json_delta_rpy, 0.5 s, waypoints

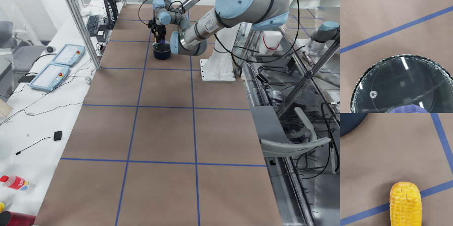R 502 -441 22, 0 0 -100, 94 -34 0, 79. L 462 -201 119, 0 1 -100, -35 -94 -1, 88. Camera 353 1142 1000, 2 -57 -82, -100 -3 0

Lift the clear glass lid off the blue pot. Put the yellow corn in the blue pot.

{"right": {"rotation": {"roll": 0.0, "pitch": -0.2, "yaw": -0.4}, "grip": 0.43}, "left": {"position": {"x": -2.1, "y": -4.0, "z": 0.9}, "rotation": {"roll": -0.2, "pitch": 0.1, "yaw": 0.0}, "grip": 0.52}}
